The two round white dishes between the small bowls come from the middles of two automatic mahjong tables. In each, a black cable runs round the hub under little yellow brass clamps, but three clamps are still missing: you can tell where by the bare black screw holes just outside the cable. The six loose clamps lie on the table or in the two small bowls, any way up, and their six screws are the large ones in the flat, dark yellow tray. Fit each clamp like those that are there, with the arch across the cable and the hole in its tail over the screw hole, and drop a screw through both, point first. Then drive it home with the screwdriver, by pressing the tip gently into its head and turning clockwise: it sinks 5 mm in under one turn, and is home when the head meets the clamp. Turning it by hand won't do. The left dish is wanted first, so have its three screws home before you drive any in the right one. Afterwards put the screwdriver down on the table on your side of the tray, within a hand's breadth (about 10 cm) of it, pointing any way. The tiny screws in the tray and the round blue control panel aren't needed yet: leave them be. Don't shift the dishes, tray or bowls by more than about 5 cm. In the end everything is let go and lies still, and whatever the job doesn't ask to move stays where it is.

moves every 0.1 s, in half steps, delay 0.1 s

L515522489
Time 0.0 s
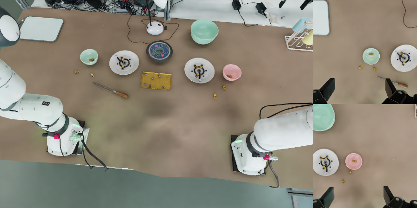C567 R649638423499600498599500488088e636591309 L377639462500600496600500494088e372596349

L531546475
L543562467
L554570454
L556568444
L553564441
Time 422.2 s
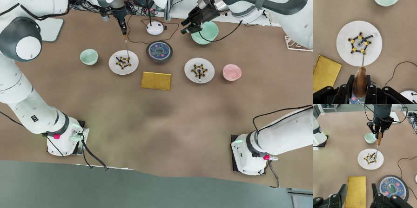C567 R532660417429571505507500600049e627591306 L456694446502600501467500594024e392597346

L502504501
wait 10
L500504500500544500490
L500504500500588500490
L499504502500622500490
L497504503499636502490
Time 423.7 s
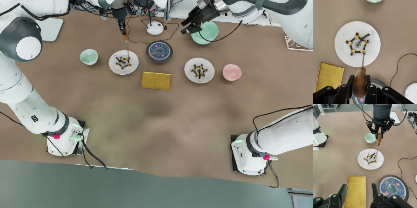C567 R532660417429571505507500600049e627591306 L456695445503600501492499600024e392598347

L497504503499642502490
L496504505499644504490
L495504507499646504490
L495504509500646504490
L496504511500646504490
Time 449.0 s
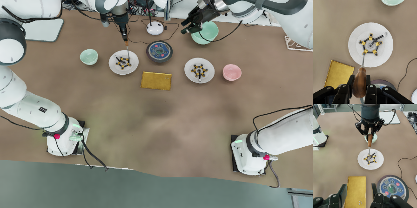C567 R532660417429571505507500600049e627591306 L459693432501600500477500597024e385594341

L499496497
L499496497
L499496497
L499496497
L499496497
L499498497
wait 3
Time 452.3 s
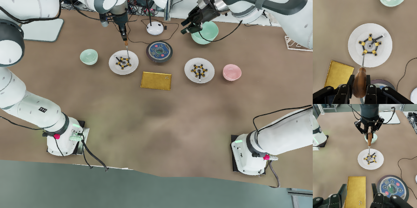C567 R532660417429571505507500600049e627591306 L458692432501600501477499597024e385594340

L503504503
L503504503
L503504503
L504504501
L504504501
L504504501
L503502503
L503500503
L503498503
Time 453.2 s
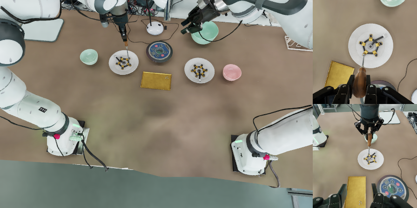C567 R532660417429571505507500600049e627591306 L458693432501600500477500597024e385594341

L503496503
L503496503
hold
hold
hold
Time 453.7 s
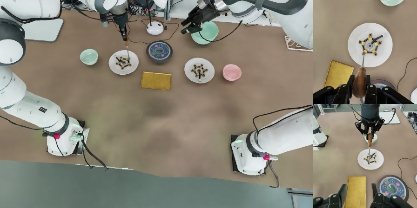C567 R532660417429571505507500600049e627591306 L458692432501600500477500597024e385594341

hold
hold
hold
hold
L499502497
L500504496
L500504496
L500504496
L497504497
L497502497
L497502497
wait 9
L499498502
L500500504
L500500504
L500500504
L500500504
L500500504
L500500504
L500500504
hold
hold
hold
hold
hold
hold
hold
L504502501
L504502501
hold
hold
hold
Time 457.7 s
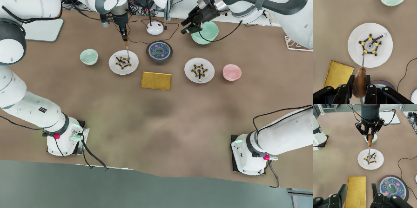C567 R532660417429571505507500600049e627591306 L458693432501600500477500597024e385594341

hold
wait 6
L501488498
L501476498
L501454498
L498434495
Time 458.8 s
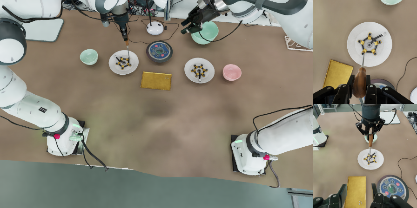C567 R532660417429571505507500600049e627591306 L459692433502600501477499597024e385594342

L493444478
L489460466
L487478456
L484488451
L483492450
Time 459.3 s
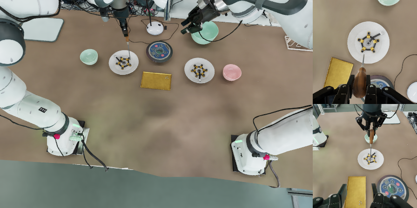C567 R532660417429571505507500600049e627591306 L460686434502600501477499597024e385594341

L481494448
L479494447498498499490
L481492448
L483492455
L487492461499496497490
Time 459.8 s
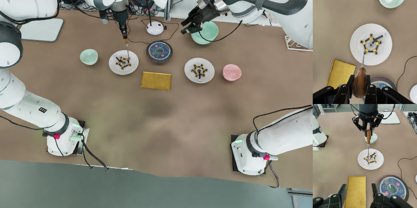C567 R532660417429571505507500600049e627591306 L459686430500600501478499597024e385593338

L489492466
L490494470
L492494471
L492494471
L492494476
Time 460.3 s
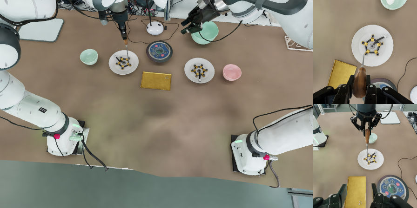C567 R532660417429571505507500600049e627591306 L459686428500600501476499597024e384593336

L492494482
L495496492
hold
L500502504
L503504508
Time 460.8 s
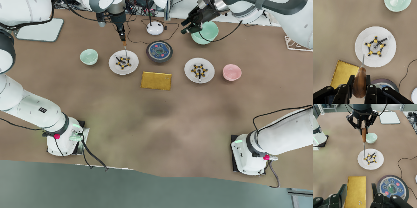C567 R532660417429571505507500600049e627591306 L457684425501600501475499597024e382592333

L503504508
L503502508
L502502507
L502502507
L502502507
L504502506
L504502506
L505502504
L505500504
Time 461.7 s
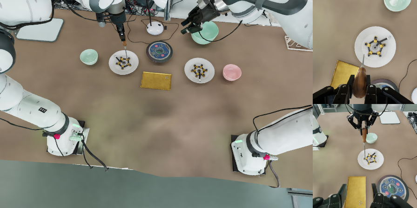C567 R532660417429571505507500600049e627591306 L457685425501600501476499597024e382592333

L503498503
hold
hold
hold
hold
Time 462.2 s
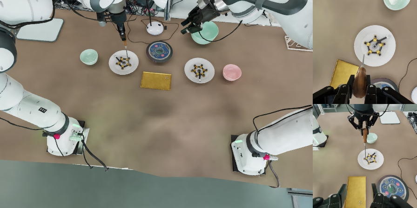C567 R532660417429571505507500600049e627591306 L458685426502600501476499597024e383592334

hold
L500506511
L501512524
L504516536
L504518540
L505516538
L505518527
L502518518
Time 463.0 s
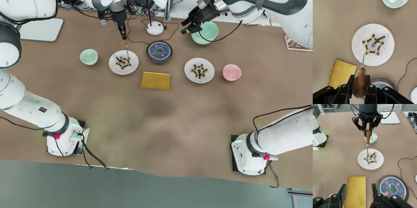C567 R532660417429571505507500600049e627591306 L458687430502600499475501597024e384593338

L499512513
L496512509
L497514507
L497516507
L495518507
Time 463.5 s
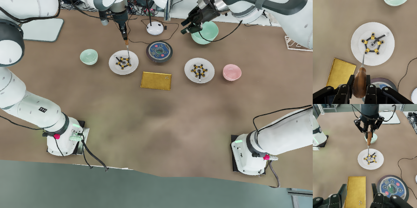C567 R532660417429571505507500600049e627591306 L459689431503600498475502597024e385594340

L493518506
L494516504
L492512503
L492510503
L490508503
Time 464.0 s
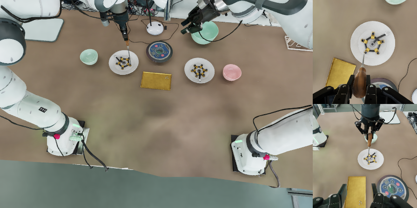C567 R532660417429571505507500600049e627591306 L459691432503600498475503597024e385594341

L490508503505502504490
L491506501
L494502500
hold
L499498497
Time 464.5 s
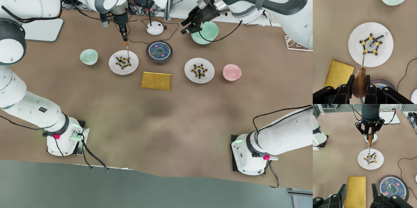C567 R532660417429571505507500600049e627591306 L458693432502600500476501597024e385594341

L500496496
L500496496
L500496496
L500496496
L500496496
L499496497
L499496497
L497498497
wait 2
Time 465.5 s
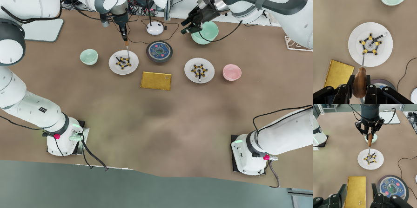C567 R532660417429571505507500600049e627591306 L458692432502600500477500597024e385594341

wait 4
L501504503
L501506503
L501506503
L503504503
L503504503
L503504503
L503504503
L503504503
L503502503
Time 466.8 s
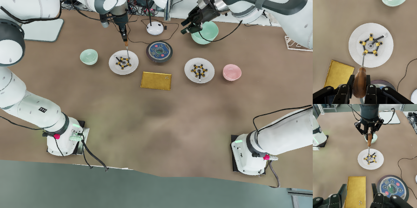C567 R532660417429571505507500600049e627591306 L458692432501600500476500597024e385594341

L503502503
L501502503
L501502503
L501502503
L501502503
L501502503
L501504503500544500490
L501504503500588500490
L504502501498622499490
L504502501498638499490
L504500501498644499490
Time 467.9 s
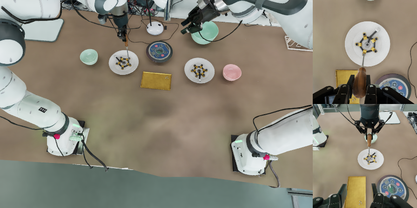C567 R532660417429571505507500600049e627591306 L458693432501600500517500598024e385594341

L504498501498648499490
L504498501497648501490
L504498501497648501490
L504496501497648501490
L504496501497648501490
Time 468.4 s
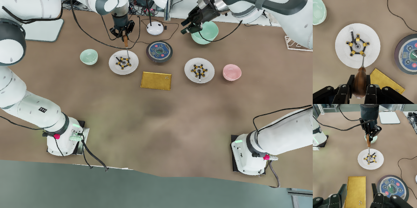C567 R532660417429571505507500600049e627591306 L458694432500600500590500543024e385594341

L501496503497648501490
L501496503497648501490
L499496502497648501490
L500498500497648501490
L500498500497648501490
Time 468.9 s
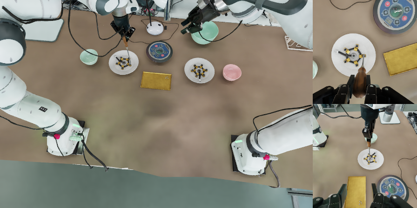C567 R532660417429571505507500600049e627591306 L458694432500600500587500451024e385594341

L500498500497650501490
L500500500497650501490
L498500499498648499490
L498500499498648499490
L498500499498648499490
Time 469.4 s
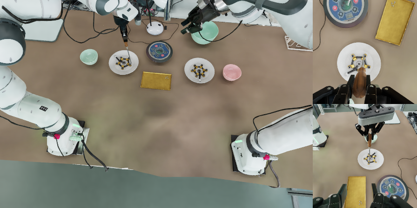C567 R532660417429571505507500600049e627591306 L458694432499600500510500400024e385594341

L499500497498648499490
L500502496498648499490
L501502496498648499490
L501502498498648499490
L501502498498648499490
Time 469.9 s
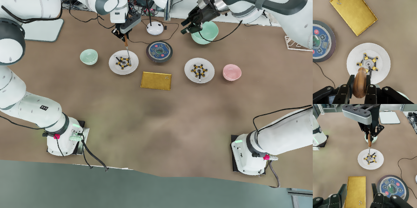C567 R532660417429571505507500600049e627591306 L458694432499600500424500435024e385594342

L501504498498648499490
L500504500498648499490
L500502500498648499490
L500502500498604499490
L499502502498560499490
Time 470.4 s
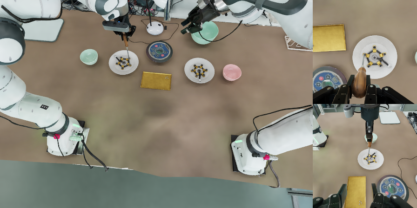C567 R532660417429571505507500600049e627591306 L458694432500600500402500522024e385594342

L502502501498528499490
L502502501498516499490
L501502503498508499490
hold
hold
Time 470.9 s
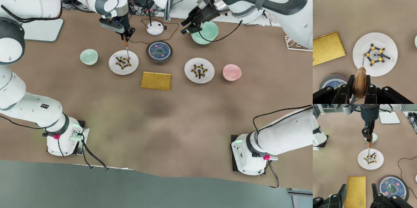C567 R532660417429571505507500600049e627591306 L458694432500600500409500541024e385594342

hold
hold
hold
hold
L500500496
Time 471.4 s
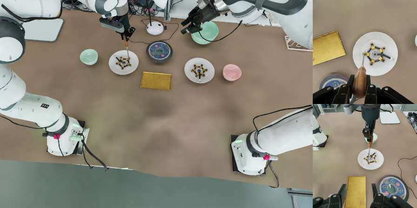C567 R532660417429571505507500600049e627591306 L458694433500600500409500541024e385595343

L500500496
L500500496
L500488496
L500476496
L500452496
L501430496
L501436487503500499490
L499450476505500498490
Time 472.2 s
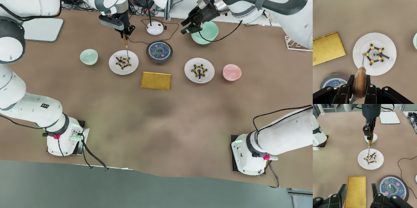C567 R532660417429571505507500600049e627591306 L458690433499600499409500541024e385595343

L496466466505500498490
L492476460505500498490
L489480457505498498490
L486480458506498496490
L486480458508498497490
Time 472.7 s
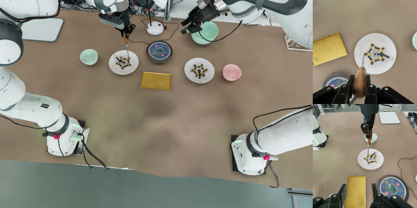C567 R532660417429571505507500600049e627591306 L459688431499600500409499542024e384594340

L488480465508498495490
L492482471508454495490
L491482477508410497490
L494484483508374497490
L495484485507360498490
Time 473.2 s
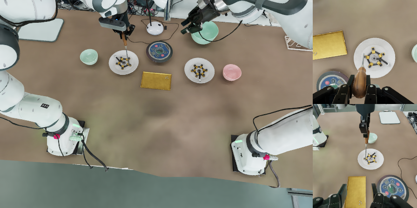C567 R532660417429571505507500600049e627591306 L458687427499600501402499518024e384593336

L492484486507354498490
L490484488506350500490
L487484489506350502490
L487484489505350504490
L488484491505350504490
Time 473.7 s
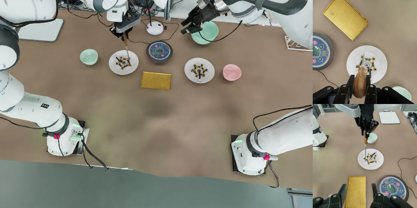C567 R532660417429571505507500600049e627591306 L459687426498600500427499432024e384593336

L490482492505350504490
L493482495503350503490
L494482498503350503490
L498484499501350503490
L500486500502352501490
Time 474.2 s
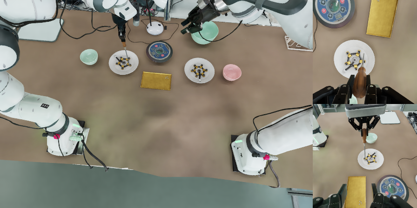C567 R532660417429571505507500600049e627591306 L457687425496600498516499401024e384593336

L502488501502352501490
L502490501500352500490
L501488498499352497490
L501488498499352497490
L503486497500350496490
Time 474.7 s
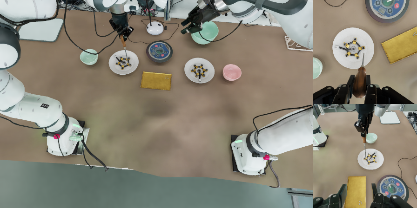C567 R532660417429571505507500600049e627591306 L457687426497600497590501456024e384593337

L506486496500350496490
L506486496500350496490
L508486497501350496490
L507486498504352495490
L507486498504352495490
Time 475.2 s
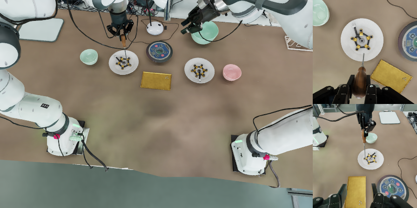C567 R532660417429571505507500600049e627591306 L457687426499600495587503549024e384593338

L506486496504350495490
L503488493504350495490
L501488492506350496490
L499488491506350496490
L497486490506394496490
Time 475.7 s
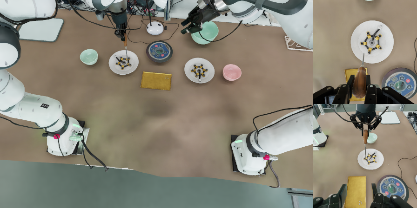C567 R532660417429571505507500600049e627591306 L458687427502600497510503599024e384593338

L494484489506438496490
L492482488508472497490
L492482488508484497490
L492482488508488497490
L492482488508490497490
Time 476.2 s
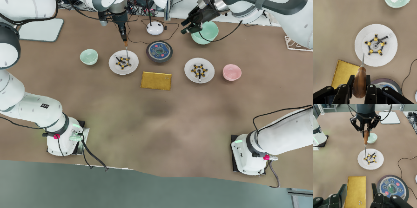C567 R532660417429571505507500600049e627591306 L459687427502600498477502597024e384593337

L492482488506494496490
L494484489505496498490
L497488492
L501494498
L504500501
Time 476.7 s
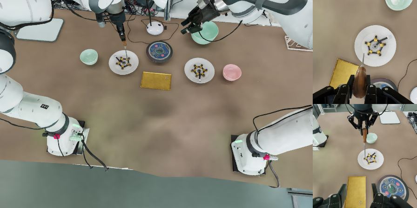C567 R532660417429571505507500600049e627591306 L457685425503600501473499596024e382592332

L505504504
L504506506
L505506504
L507504505
L507504505
L507504505
L507504505
L507502505
L505500504
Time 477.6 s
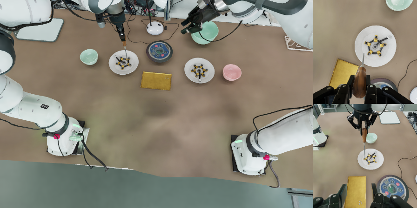C567 R532660417429571505507500600049e627591306 L457685425503600501473499596024e382592332

L505496504
L504496501
L502496501
hold
hold
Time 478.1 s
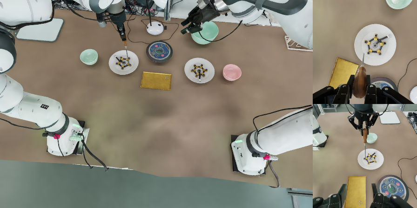C567 R532660417429571505507500600049e627591306 L458685426504600501473500596024e383592333

hold
L497500497
L497500497
L497500497
L497500497
L497500497
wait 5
L499504515
L501508526
L502512539
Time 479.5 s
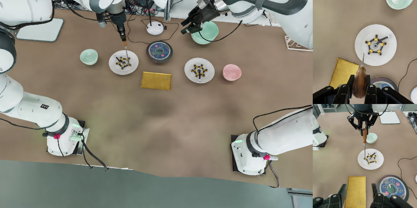C567 R532660417429571505507500600049e627591306 L458685425504600501474500596024e383592333

L501516548
L500516545
L499518536
L499520525
L497514518
